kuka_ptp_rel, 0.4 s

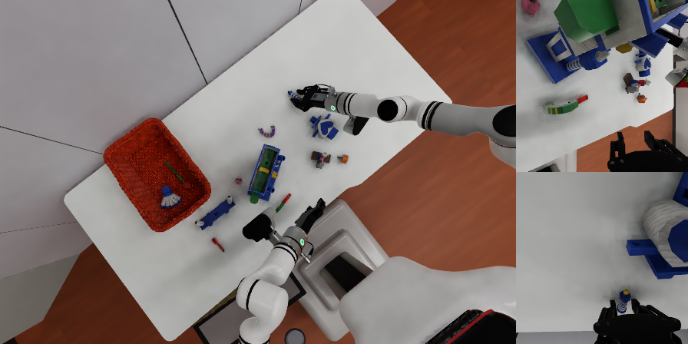R joints 52 95 14 38 -34 4 136, 558 -219 19, 65 22 -72, -30 95 2, 29. L joints -18 -107 -66 -104 -61 71 -227, 259 -27 100, 8 -68 -73, 5 -73 68, 39. Camera 381 80 825, 8 -6 -100, -61 -79 0

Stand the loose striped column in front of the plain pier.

R: PTP_REL {A1 0.02, A2 0.05, A3 0.13, A4 -0.15, A5 -0.07, A6 0.18, A7 -0.05}
R: GRIP(28.2)
L: GRIP(40.0)
